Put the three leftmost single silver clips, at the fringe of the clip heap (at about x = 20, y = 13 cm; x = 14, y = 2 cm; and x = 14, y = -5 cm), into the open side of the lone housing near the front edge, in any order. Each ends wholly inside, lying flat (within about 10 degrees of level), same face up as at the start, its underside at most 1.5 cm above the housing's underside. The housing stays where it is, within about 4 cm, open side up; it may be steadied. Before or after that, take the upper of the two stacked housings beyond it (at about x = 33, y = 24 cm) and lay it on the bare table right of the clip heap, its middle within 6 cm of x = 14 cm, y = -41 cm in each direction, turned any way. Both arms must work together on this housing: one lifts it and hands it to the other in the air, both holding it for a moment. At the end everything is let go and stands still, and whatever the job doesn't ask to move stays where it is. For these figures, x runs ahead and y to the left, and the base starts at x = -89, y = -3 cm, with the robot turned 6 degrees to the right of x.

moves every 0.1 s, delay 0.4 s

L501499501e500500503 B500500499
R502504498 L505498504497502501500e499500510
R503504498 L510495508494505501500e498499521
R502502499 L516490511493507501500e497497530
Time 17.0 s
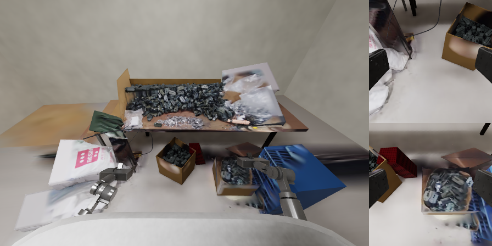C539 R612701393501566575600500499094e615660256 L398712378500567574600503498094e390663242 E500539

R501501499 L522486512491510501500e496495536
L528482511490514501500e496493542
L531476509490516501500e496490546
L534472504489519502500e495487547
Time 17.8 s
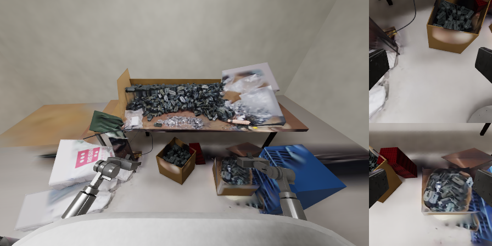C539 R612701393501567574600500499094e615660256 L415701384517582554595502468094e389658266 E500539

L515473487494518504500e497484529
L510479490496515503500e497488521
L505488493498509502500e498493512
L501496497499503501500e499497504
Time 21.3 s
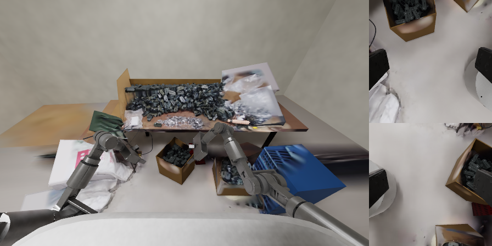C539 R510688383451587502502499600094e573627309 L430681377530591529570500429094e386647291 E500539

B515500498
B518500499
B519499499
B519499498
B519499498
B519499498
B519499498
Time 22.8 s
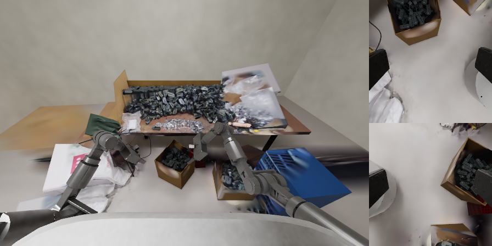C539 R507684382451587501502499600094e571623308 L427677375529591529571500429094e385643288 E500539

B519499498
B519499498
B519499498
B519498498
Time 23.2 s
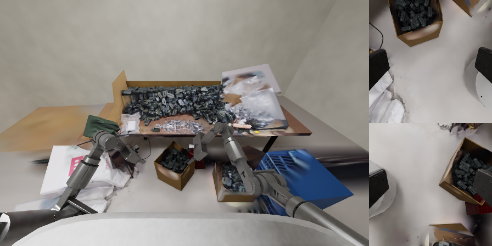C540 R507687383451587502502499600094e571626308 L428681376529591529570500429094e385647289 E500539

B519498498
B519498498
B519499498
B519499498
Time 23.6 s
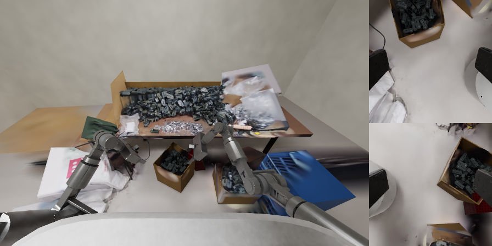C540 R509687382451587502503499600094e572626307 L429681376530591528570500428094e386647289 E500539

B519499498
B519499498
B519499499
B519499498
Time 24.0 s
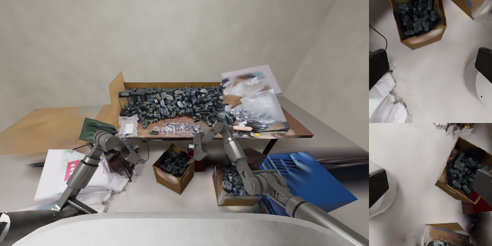C540 R508690382451587502503499600094e571629307 L428683376530591528570500428094e384649290 E500539

B519499498
B519499498
B519499498
B519499498
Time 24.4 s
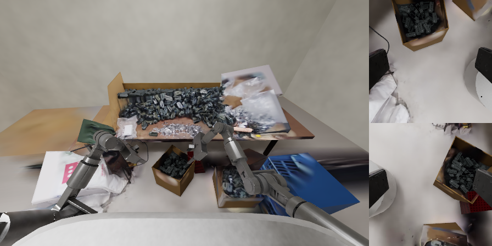C540 R507688381451587502504499600094e570627305 L428681375530591528569500428094e383647289 E500539

B519498498
B519498498
B519498498
B519499498
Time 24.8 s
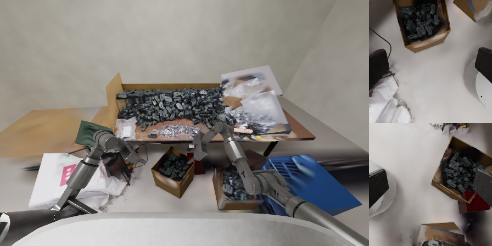C540 R503686384451587502502499600094e566625309 L423680377529591529570500429094e380646290 E500539

B519499498
B519499498
B519499498
B519499498
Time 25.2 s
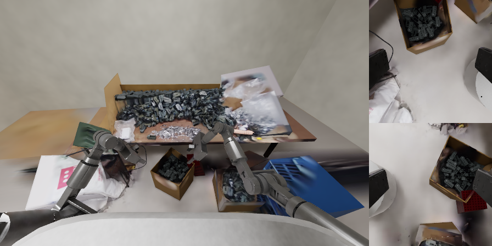C540 R505688382451587502503499600094e568627307 L425682376530591528570500428094e382648289 E500539

B519499498
B519499498
B519499498
B519499498
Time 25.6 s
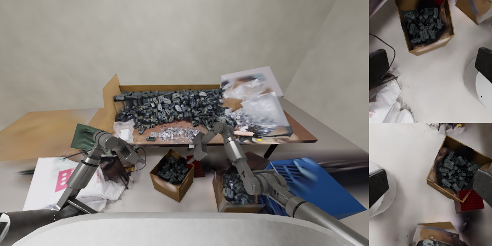C539 R505684386451587502503499600094e568623311 L425678380530591529570500429094e382644293 E500539

B519499498
B519498498
B519498498
B519498498
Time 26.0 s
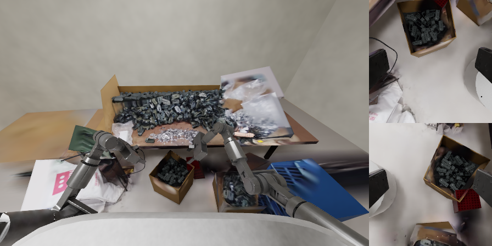C539 R506686381451587502503499600094e569625306 L426679375530591529570500429094e382645288 E500539

B519499498
B519499498
B519499498
B519499498
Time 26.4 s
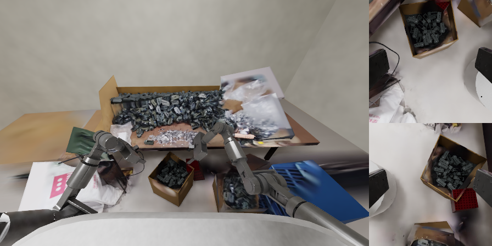C539 R506687380451587502503499600094e569626304 L426680374530591528570500428094e382646287 E500539

B519499498
B519499498
B519499499
B520499498
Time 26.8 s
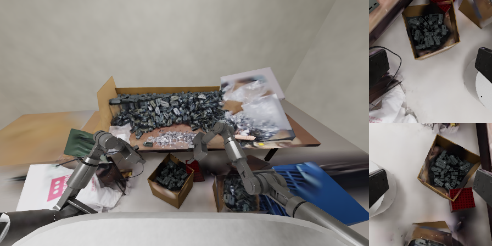C540 R505682380451587501501499600094e570621306 L426675373529591529571500430094e383642285 E500539

B520499498
B520499498
B519499498
B519498498
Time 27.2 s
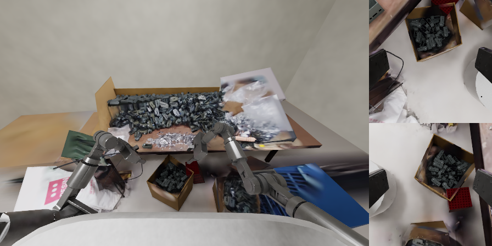C539 R506684383451587502502499600094e570623309 L426678377529591529570500429094e383644290 E500539

B519498498
B519498498
B519499498
B519499498
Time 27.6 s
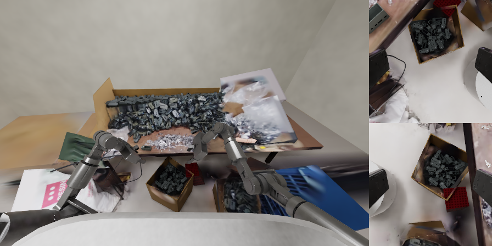C539 R508683385451587502503499600094e572622310 L429677379530591529570500429094e385643292 E500539

B519499498
B519499498
B519499498
B519499498
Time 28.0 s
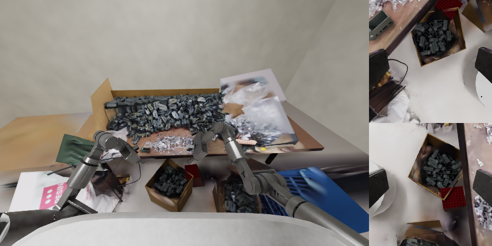C540 R507686387451587502503499600094e570625312 L427680381530591528570500428094e383646294 E500539

B519499498
B519499498
B519499498
B519499498
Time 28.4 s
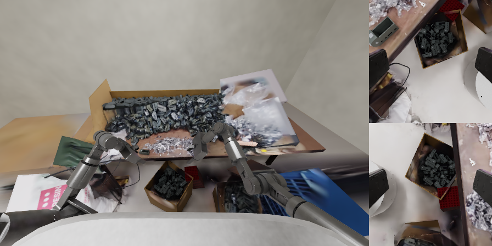C539 R506686384451587502502499600094e570625309 L426680378530591529570500429094e383646291 E500539

B519498498
B519498498
B519498498
B519499498
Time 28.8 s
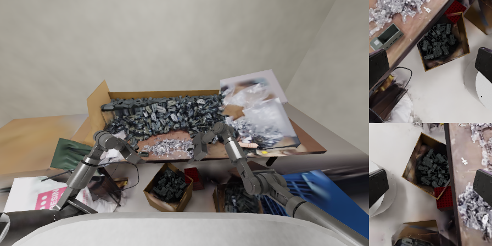C540 R507684386451587502502499600094e571623311 L428677379529591529570500429094e385643292 E500539

B519499498
B519499498
B519499498
B519499498
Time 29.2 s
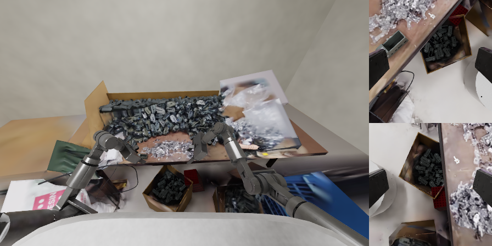C539 R505688386451587502504499600094e568627311 L425682381530591528569500428094e381648295 E500539

B519499498
B519499498
B519499498
B519499499
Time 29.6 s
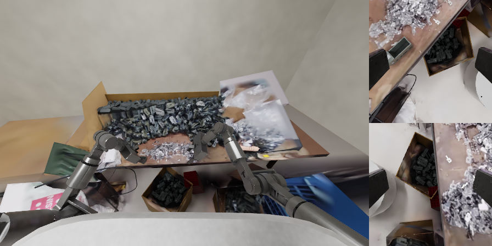C539 R510682382451587502502499600094e573621308 L430676376529591529570500429094e387642289 E500539

B519499498
B519499498
B520499498
B520498498
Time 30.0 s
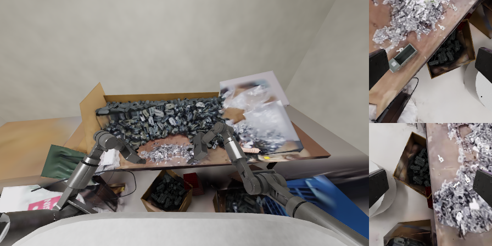C539 R509681380451587502503499600094e572620304 L429674374530591528570500428094e385640287 E500539

B520498498
B519498498
B519499498
B519499498
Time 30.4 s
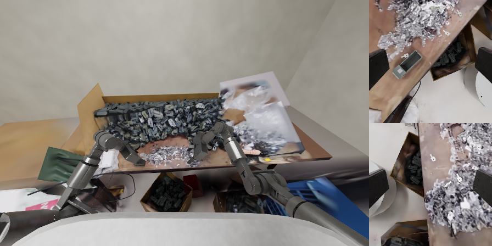C539 R507688383451587502502499600094e570628308 L427682376529591529570500429094e384648289 E500539

B519499498
B519499498
B514499499
B509499499
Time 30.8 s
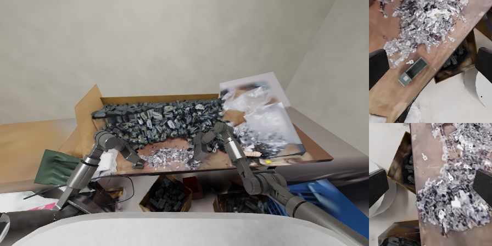C539 R507686384451587502504499600094e570625308 L427680378530591528569500428094e383646292 E500539

hold
hold
hold
hold
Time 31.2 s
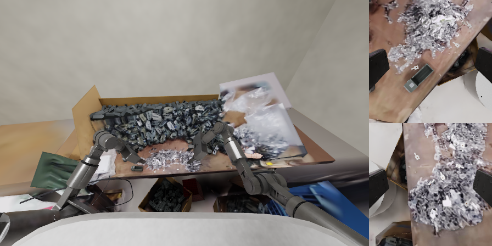C539 R509685381451587502503499600094e572624305 L429679375530591528570500428094e386645288 E500539

hold
L503503500499499500500e502500501
L511512501495495500500e511499505
L522523502490490500500e522497510
L533531502487486501500e532495515
L540535499486483502500e538493516
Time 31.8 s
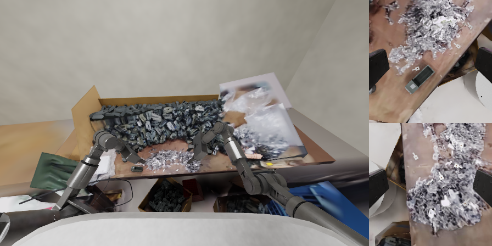C539 R509685380451587502503499600094e572624305 L429679374529591528570499429094e388645288 E500539

L544536496486482505500e543490517
L544533493486483507500e545487518
L542527492489484509500e545484517
L536521492492486510500e541484514
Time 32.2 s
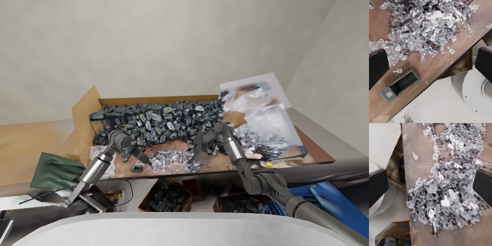C539 R509685380451587502503499600094e572624305 L441692374523596516584489446094e398642293 E500539

L529516492494488509500e536485511
L521510494496491508500e527487508
L513504496498495505500e516492505
L506500499e506498501
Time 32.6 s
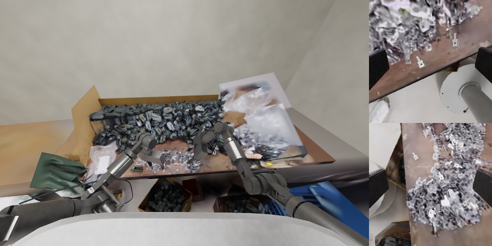C539 R509685380451587502503499600094e572624305 L457705371508600503595493471094e415637299 E500539

hold
hold
hold
hold
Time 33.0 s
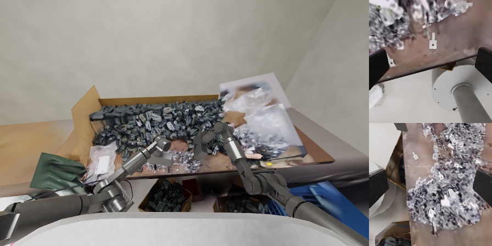C539 R509685380451587502503499600094e572624305 L464707369501600500598499479094e424633302 E500539

L500501501501501500460
L500502502501501500460
L501503505500502500460
L502504506500503500461e490491513
L502505507500502500474e488490514
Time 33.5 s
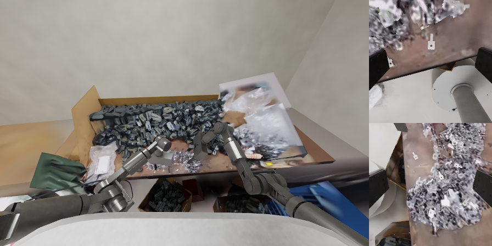C539 R509685380451587502503499600094e572624305 L464708369500600500598500479076e424633303 E500539

L499505508500502500491
L500505505
L501505503500502500500
L501506501
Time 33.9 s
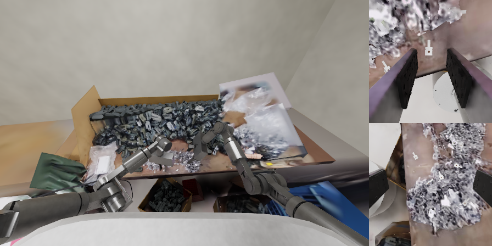C539 R509685380451587502503499600094e572624305 L465709371500600500597500476024e422631305 E500539

L500506501e491497505
L500506500e489497506
L499505501
L500505500
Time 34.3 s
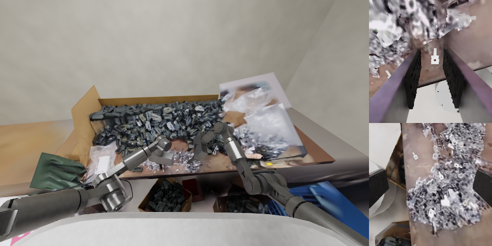C539 R509685380451587502503499600094e572624305 L464712373500600500597500475022e421629308 E500539

L500505500
L500504500
L500502500e492497504
Le491497505
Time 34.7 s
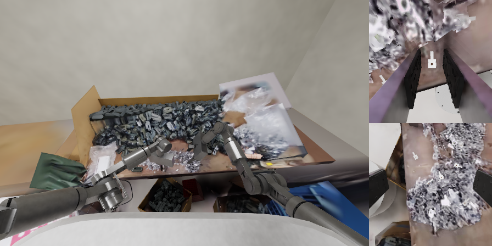C539 R509685380451587502503499600094e572624305 L465714372500600500597500474022e420627309 E500539

L500499501
L501499500501500500479
L500501500501500500479
L500501500500500500494
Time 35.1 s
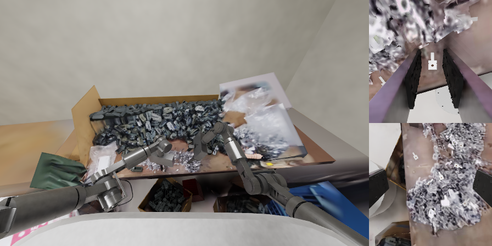C539 R509685380451587502503499600094e572624305 L465714373500600500597500474022e419627310 E500539

L500500500500500500494
L500500500500500500494
L500497500
L500492500
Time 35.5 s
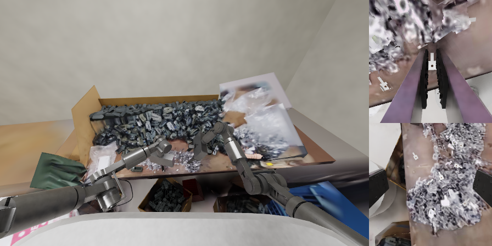C539 R509685380451587502503499600094e572624305 L465714373500600500597500474007e418627310 E500539

L500488500
L500486500e490495506
L500486500e490494508
L499488501
L500488500
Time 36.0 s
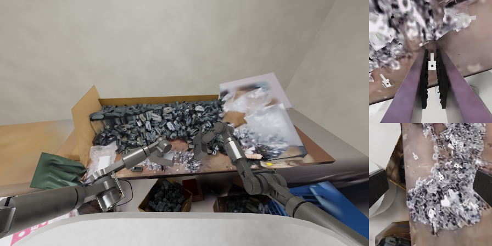C539 R509685380451587502503499600094e572624305 L465712372500600500597500474007e417626311 E500539

L500486500
L500489500
L500495501
hold
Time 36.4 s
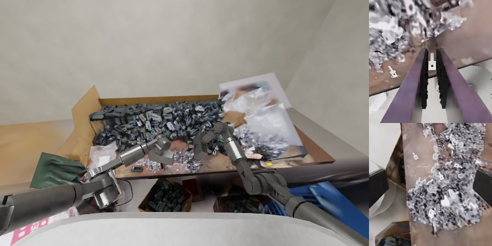C539 R509685380451587502503499600094e572624305 L465706372500600500597500474007e414625313 E500539

hold
hold
hold
L499500499e499501500
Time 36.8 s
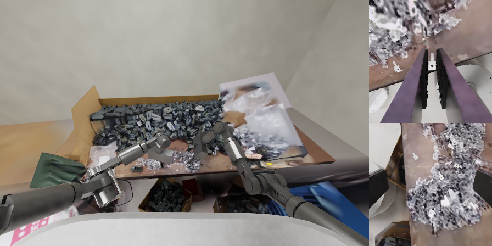C539 R509685380451587502503499600094e572624305 L465704372500600500597500474007e414624313 E500539

L497500500500496500494e497502499
L494501500500491500494e495502499
L490501500500488499494e493504498
L487501500499485499494e491505497
L484502499499482500494e490505497
L482502499499479500494e488506496
L479502499499477500494e486507495
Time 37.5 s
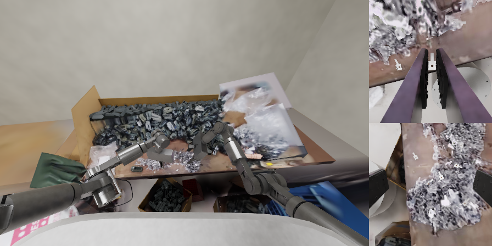C539 R509685380451587502503499600094e572624305 L463703373501600500599499485007e412625313 E500539

L477501500500475500494e485507495
L476501500500473500494e484507494
L474502499499472500494e484507494
L473501499499472500494e484506494
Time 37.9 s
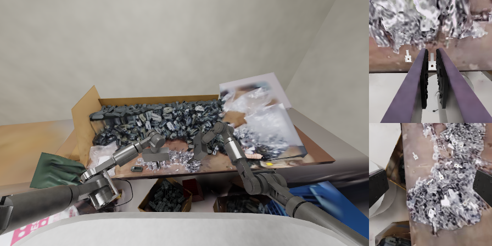C539 R509685380451587502503499600094e572624305 L455704373501600499599499517007e407627311 E500539

L473500499500471501494e484506493
L473500499500471501494e484506493
L472500498500472500494e484506493
L473499498500473500494e484505493
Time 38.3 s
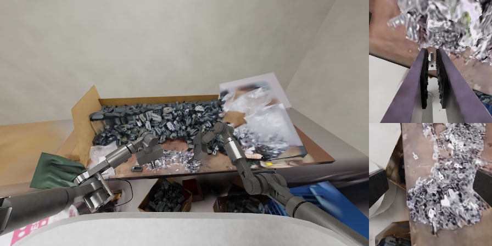C539 R509685380451587502503499600094e572624305 L446704373502600499586499551007e401630309 E500539

L474499498500475501494e486504494
L476499499500476501494e487503494
L477499498500478501494e488503494
L479498498500481501494e489503494
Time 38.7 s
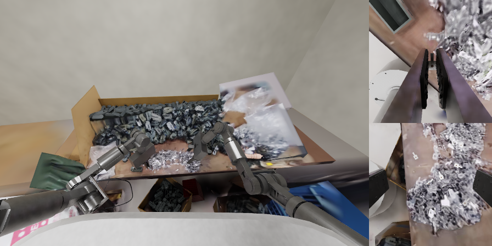C539 R509685380451587502503499600094e572624305 L434704372502600499551500586007e394632306 E500539

L483498499500484500494e491503495
L487499499500487500494e492502496
L490499499500490500494e494502497
L494499499500494500494e496501498
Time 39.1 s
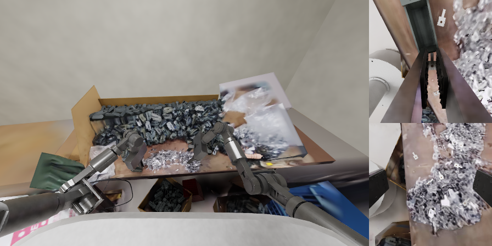C539 R509685380451587502503499600094e572624305 L425703372501600500524500597007e389634304 E500539

L497500499e498501499
hold
hold
hold
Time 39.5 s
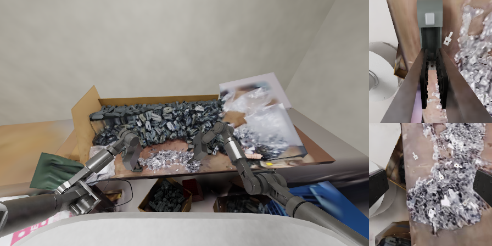C539 R509685380451587502503499600094e572624305 L420703371501600500506500600007e387634302 E500539

hold
L500502500
L500503500
L499503500
L499503500
L499504500
L499504500
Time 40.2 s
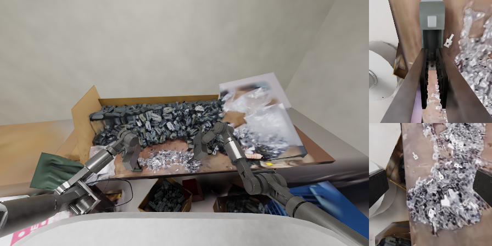C539 R509685380451587502503499600094e572624305 L420703371501600500505500600007e386635302 E500539

L500504500
L500503500
L499503500
L499504501
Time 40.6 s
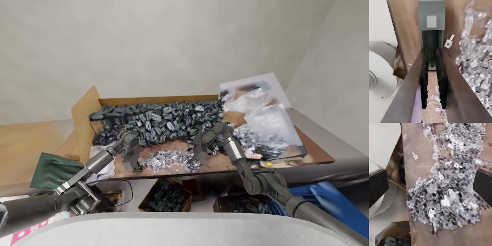C539 R509685380451587502503499600094e572624305 L420704371501600500505500600007e386635302 E500539

L500503500
hold
hold
hold
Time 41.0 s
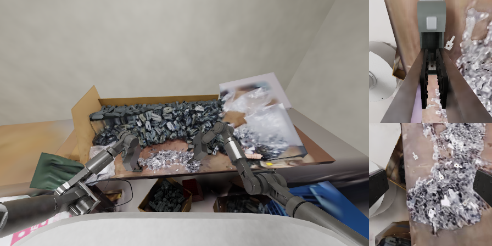C539 R509685380451587502503499600094e572624305 L419706371501600500505500600007e386635302 E500539

hold
L500500500500500500514
L500500501500500500507
hold
hold
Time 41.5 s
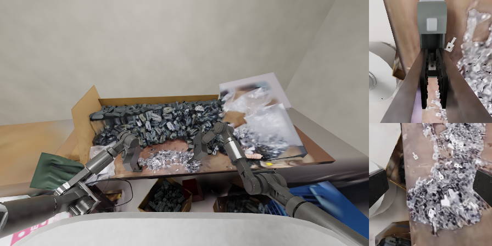C539 R509685380451587502503499600094e572624305 L419706371501600500505500600007e386635301 E500539

hold
hold
hold
L500500500500500500522
